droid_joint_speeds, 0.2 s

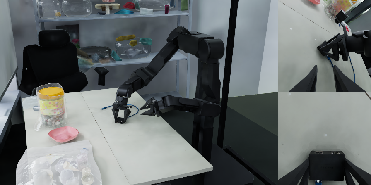R joints -48 -7 54 -51 -34 4 69, 535 109 15, 23 26 -94, 74 -67 0, 56. L joints -1 -3 11 108 49 0 -56, 429 193 89, 80 -46 -38, -9 -73 68, 30. Camera 993 1686 787, -32 -88 -34, -94 34 0

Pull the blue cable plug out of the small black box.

[0.00, 0.00, 0.01, -0.01, 0.00, 0.00, 0.01, 0.39, 0.00, 0.00, 0.00, 0.00, 0.00, 0.00, 0.00, 0.71]
